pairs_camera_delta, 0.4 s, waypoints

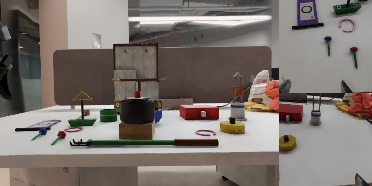R 317 -19 261, 17 22 96, 99 -9 -15, 87. L -272 5 317, 5 60 79, 100 0 -7, 60. Camera 118, -2 -100 -3

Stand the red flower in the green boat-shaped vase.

L: position x=+25 y=+15 z=+23 rotation rx=-18.0 ry=-1.0 rz=+0.0 grip=-22
